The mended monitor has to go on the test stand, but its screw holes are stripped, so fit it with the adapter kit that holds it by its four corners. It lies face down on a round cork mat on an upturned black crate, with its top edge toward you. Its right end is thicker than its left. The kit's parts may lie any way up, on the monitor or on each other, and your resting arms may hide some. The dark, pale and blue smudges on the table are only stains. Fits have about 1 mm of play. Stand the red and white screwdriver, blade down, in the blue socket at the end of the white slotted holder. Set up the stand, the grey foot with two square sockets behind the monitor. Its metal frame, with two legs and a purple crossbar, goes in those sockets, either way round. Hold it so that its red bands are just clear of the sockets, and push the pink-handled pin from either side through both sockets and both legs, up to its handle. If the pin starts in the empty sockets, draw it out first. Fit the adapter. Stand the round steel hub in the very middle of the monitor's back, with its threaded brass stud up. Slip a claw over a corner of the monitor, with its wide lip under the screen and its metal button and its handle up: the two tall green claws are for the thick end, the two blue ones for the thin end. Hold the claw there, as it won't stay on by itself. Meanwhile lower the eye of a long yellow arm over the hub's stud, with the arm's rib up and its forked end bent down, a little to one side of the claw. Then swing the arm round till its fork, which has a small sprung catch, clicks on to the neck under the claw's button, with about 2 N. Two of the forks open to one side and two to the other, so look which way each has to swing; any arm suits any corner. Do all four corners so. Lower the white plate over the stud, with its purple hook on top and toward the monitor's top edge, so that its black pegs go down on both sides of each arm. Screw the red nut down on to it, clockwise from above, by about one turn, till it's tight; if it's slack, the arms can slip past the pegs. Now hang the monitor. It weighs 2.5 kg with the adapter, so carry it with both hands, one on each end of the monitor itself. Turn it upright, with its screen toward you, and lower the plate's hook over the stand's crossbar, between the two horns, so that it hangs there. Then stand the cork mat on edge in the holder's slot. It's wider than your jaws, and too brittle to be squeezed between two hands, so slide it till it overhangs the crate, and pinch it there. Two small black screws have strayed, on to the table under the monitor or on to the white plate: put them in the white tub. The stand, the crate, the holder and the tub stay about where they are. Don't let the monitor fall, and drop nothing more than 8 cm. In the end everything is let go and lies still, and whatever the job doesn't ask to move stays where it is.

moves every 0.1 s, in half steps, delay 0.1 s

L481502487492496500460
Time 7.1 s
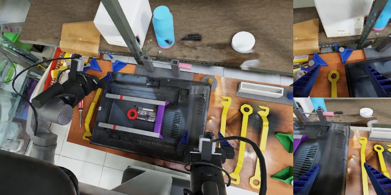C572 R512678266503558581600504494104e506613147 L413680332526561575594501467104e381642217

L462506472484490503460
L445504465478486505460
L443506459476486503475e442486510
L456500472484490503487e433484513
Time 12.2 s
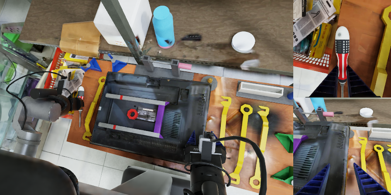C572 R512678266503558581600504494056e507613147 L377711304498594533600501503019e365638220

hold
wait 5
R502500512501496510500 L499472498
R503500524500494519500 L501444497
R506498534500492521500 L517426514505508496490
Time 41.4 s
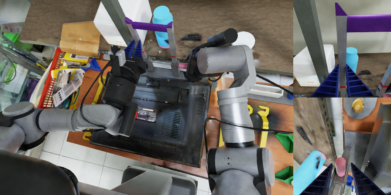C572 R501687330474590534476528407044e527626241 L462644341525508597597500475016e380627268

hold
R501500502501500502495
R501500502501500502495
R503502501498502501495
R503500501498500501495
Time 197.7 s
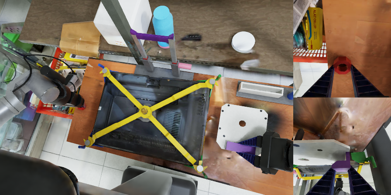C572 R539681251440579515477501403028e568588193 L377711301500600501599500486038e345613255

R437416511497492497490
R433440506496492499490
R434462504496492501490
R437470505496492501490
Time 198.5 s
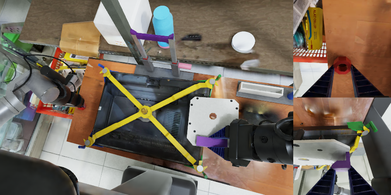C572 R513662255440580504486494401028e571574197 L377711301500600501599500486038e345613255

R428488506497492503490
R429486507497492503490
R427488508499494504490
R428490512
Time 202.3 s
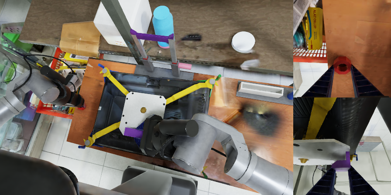C572 R455668263439578513480501402028e557613217 L377711301500600501599500486038e345613255

R497500499
R498502494
R500502494
R502500493
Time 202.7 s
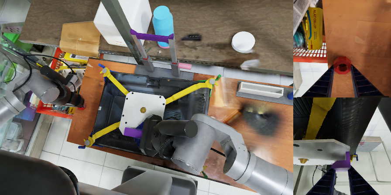C572 R455669263439578513480501402028e557613217 L377711301500600501599500486038e345613255

R505500496
R506500498
R504500501
R504502505
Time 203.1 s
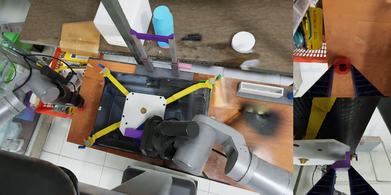C572 R455669263438578513480501402028e557613217 L377711301500600501599500486038e345613255

R502502506
R498502507
R498504501
R499504498
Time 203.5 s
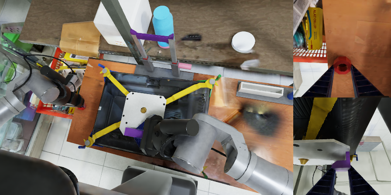C572 R455669263439578513480501402028e557613217 L377711301500600501599500486038e345613255

R501504497
R499504498
hold
hold
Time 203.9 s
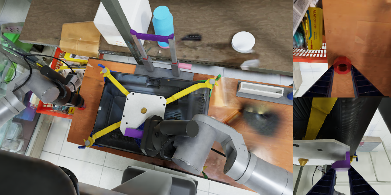C572 R455670263439578513480501402028e557613217 L377711301500600501599500486038e345613255

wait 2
R500506500
R500510500
R500508500501500502490
R500508500
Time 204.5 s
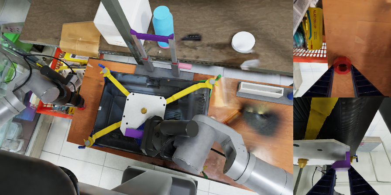C572 R455671263438578513480501402028e556614217 L377711301500600501599500486038e345613255

R502512499
R502514499
R500510500
hold
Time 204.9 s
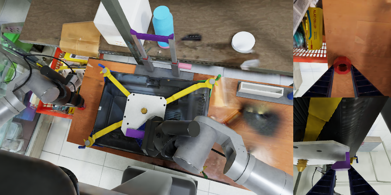C572 R455673263438577513480501402028e556614216 L377711301500600501599500486038e345613255

hold
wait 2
R500500500500500500520
R500500500500500500520
R500500500500500500516
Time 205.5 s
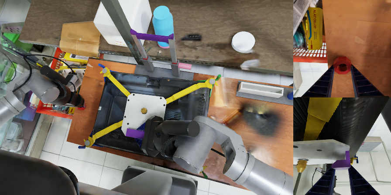C572 R455673263438577513480501402037e556615216 L377711301500600501599500486038e345613255

hold
hold
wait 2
R520478496 L500472500
R537456493 L500444500
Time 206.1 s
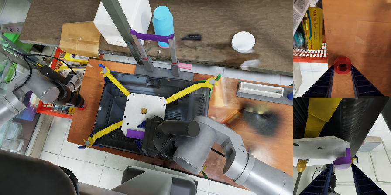C572 R455672263438577513480501402046e557613216 L377711300500600500599500486038e344612255

R547434510506494500500 L520424498499492496490
R549420524513488500500 L541420489498482492490
R550414547520484498500 L562422489499476490490
R547416557523480499500 L575426485499472490490
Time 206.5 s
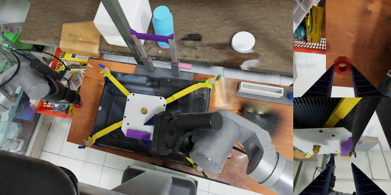C572 R465659265437576513487506401046e564601215 L382696299503600499600497496038e341607256

R549418562525480500500e514456506 L585432484499472490490
R553420563527480500500e510466499 L588436487499472490490
R548438548525486500500 L580448488498478494490
R543458537523490501500 L570460489499482498490
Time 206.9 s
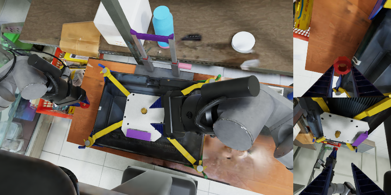C572 R474642276434573516503524403046e567591216 L399683296509600499598491519038e343607258

R539468524520490502500 L565466488499484498490
R539476517520494504500 L563466489497486499490
R538482513523496506500 L566466490497484499490
R537486510521496506500 L566468490497484499490e535490544
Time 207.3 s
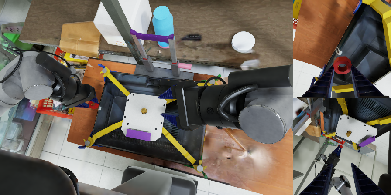C572 R482636280431568523509540409046e569588210 L412675293510599498594491533038e350610264

R536492508520496504500 L565472488498486501490e536482548
R537498503522498504500 L564472491501486502490
R536500501523498506500 L567472486498484501490
R535502499523500506500 L567476487499482503490
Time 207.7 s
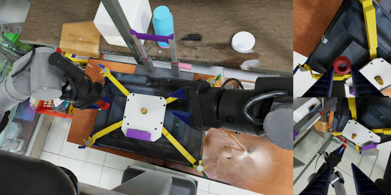C572 R489634281427561531511556418046e569589201 L426669291510599498589492546038e359609273

R535502498523502506500 L567478487501482504490e556480545
R534502496522500504500 L567480487501484502490e554470546
R534506494521502502500 L564482491501484504490
R532508494521506502500 L567484487500482506490
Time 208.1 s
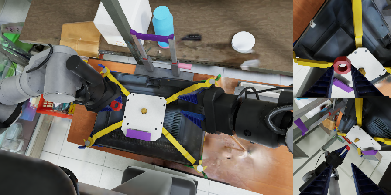C572 R496635281425552541510570429046e567594191 L440665288508600499581494558038e371607280

R531508492521506502500 L567486487500480506490
R532508490523508501500 L568488489499480504490e570470530
R532512488525510499500 L567490487500480506490e570460530
R527512487520508498500 L556490493502484506490
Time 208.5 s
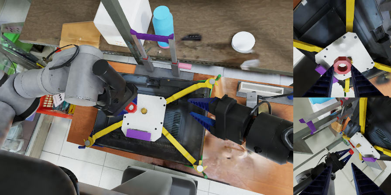C572 R502637279427544553507582443046e560601179 L454662285505600499571497570038e385606285

R529514485522510497500 L536516493501492504490
R536518482530516497500 L515540500
R539528477530518497500 L505530496e499480509
R539532477530518497500 L499510498e495462516
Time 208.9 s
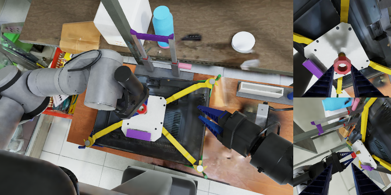C572 R508640276433533567506592460046e549609168 L461666284503600500567498574038e394604287

R534546481527516498500 L498500507
R530560482523514499500
R522552485517510501500
R517554486511508501500 Le497472509
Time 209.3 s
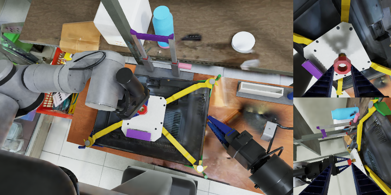C572 R515650271441520578506598479046e534618162 L461667284502600500567498574038e393600289

R512562490510506499500 Le497468511
R509570489511506501500 L495498506
R506542494505504503500
R505542494503504503500
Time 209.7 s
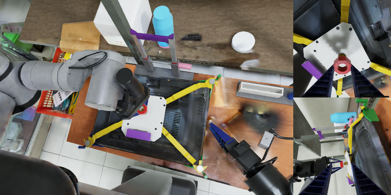C572 R517662269445514582506599486046e526625164 L461666284502600501567498574038e393597290

R503556495504504501500
R502572493503504501500 Le498476507
R501542496 Le498476507
R501540497503502501500
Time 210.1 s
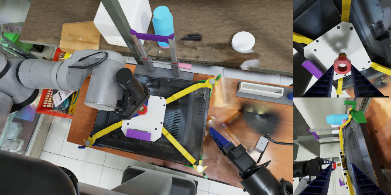C572 R518673267447512584505599489046e524629169 L461666284502600500567498574038e393595290

R501548496
R503550495503504503500
R503540497
R502526499
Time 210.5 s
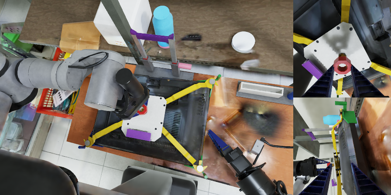C572 R518683266448510585505600492046e523632174 L461666284502600500567498574038e393594291

R502520499
R500520500
R500518500 Le499486504
R500512500503502501500 Le499486504
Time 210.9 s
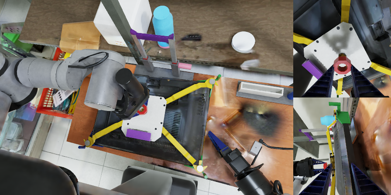C572 R518688265448510585505600492046e524634178 L461666284502600500567499574038e393594291

R500510500
R503510501
R503510501
R503510501
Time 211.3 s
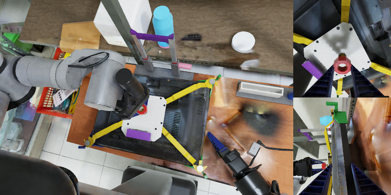C572 R518690265449509585504600492046e524635180 L461666284502600500567498574038e393592291

R503506501
hold
hold
hold
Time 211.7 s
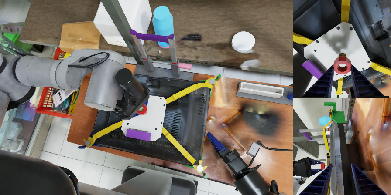C572 R518692265449509586504600492046e524635182 L461666284502600500567498574038e393592291

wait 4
R492502515502500499516 L500512500500498500490
R484504530501500497516 L503522501502496499490
R486504523500500500509 L500518500
R487500519 L499508498
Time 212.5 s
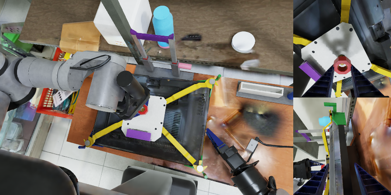C572 R517692269449508586505600493061e524636183 L461669285502600501566498575038e393593291

R485502519
R483502520
R489502512
R491502511
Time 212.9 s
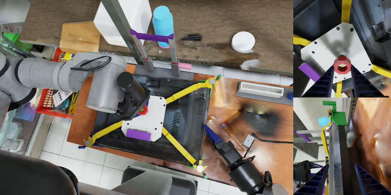C572 R515692272449508586505600493062e523637185 L461669284502600501566498575038e393593291

R491502511
R489502512
R490502509
R490500509
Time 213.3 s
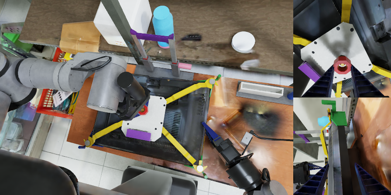C572 R513692274449508586505600493062e522637186 L461669284502600501566498575038e393593291

R490502509
R492502507e508498500
R495502504e510496497
R495504497
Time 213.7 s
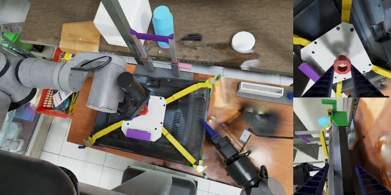C572 R512692276450508586504600494062e523637186 L461669284502600501566498575038e393594291

R497502497
hold
hold
hold
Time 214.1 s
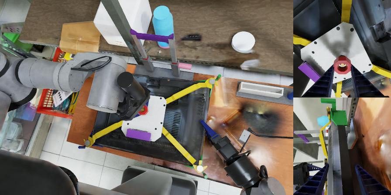C572 R512692276449508586505600493062e523637186 L461669284502600501566498575038e393594291

hold
R500500500500500500460
R500500500500500500460 L502502499497502499490
R500500500500500500460 L501506497
R500502500499500498461 L502508499
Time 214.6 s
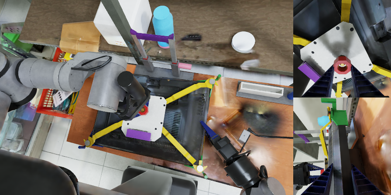C572 R512692276449508586504600494040e523637186 L461670284503600500566498575038e393594291

R500502500499500498461 L502510499
R500502500500500500461 L499512498
L499512498
L501510497
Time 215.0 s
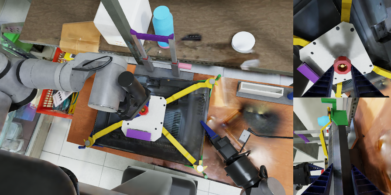C572 R512692276449508586504600494040e523637186 L461671284503600500566498575038e393594291

hold
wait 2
L501502497500518500490
L501504497500534500490
L501504497500538500490
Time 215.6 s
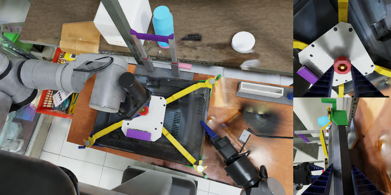C572 R512692276449508586504600494040e523637186 L461672284503600500573498569038e393595291

L501504497500538500490
L501506497500538500490
L501506497500538500490
L501506497500566500490
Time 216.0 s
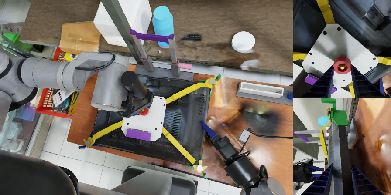C572 R512692276449508586504600494040e523637186 L461672284503600500589497545038e394593291

L501506497502594499490
L502506499502600499490e512506498
L501508497502598499490e511510496
L501506497502596499490
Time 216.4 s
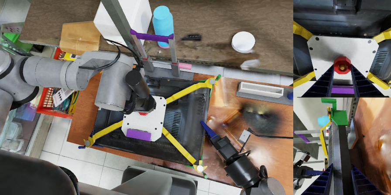C572 R512692276449508586504600494040e523637186 L461672284503600500598497479038e396592291

L502506499502598499490
L501506497502600499490
L501508497502600499490
L501506497502600499490e508506498
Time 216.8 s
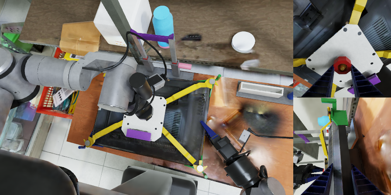C572 R512692276449508586504600494040e523637186 L461672284503600500556498417038e398591292

L501506497504598499490e506508498
L503506497504598499490
L503508497502600499490
L501508497502600499490
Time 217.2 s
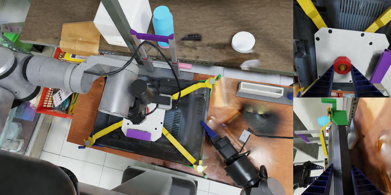C572 R512692276449508586504600494040e523637186 L461673285502600500484500401038e399590292

L501506497502600499490
L501506497502600499490e494504500
L501506497502600499490e491508499
L503506495501556497490
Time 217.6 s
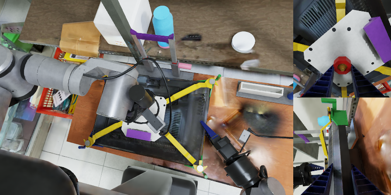C572 R512692276449508586504600494040e523637186 L461673285502600500420502440038e399588292

L501506497499512498490
L501506497
L501506497
L501506497
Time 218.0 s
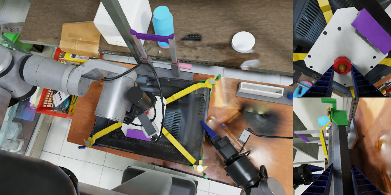C572 R512692276449508586504600494040e523637186 L461673285502600500412502453038e399589292

L501506497
L501506497
L501506497
L501506497
L501506497
L501506497
L501506497
L501506497
L501502497500500500514
L500500500500500500514
L499500498500502500511
hold
L500498500497456499500
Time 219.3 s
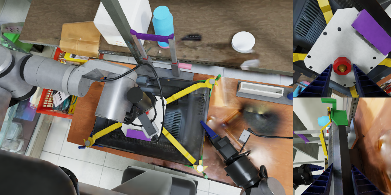C572 R512692276449508586504600494040e523637186 L461673284502600500412502452050e399589292

L500498500497410499500
L500500500496400501500
L500500500496400501500
L500500500497398499500
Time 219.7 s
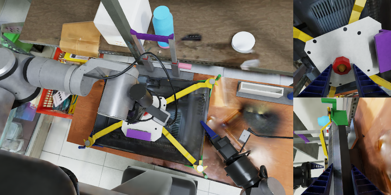C572 R512692276449508586504600494040e523637186 L461673284502600500458501409050e399592291

L502500499497400499500e495534491
L502500499496400499500e495534489
L501500497496400499500
L500500500498400501500
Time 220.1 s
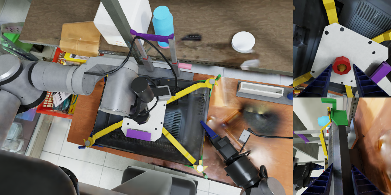C572 R512692276449508586504600494040e523637186 L461673284502600500534499406050e398597290

L500500500497400499500
L500500500497400499500
L500498500496400499500
L501498497496400499500
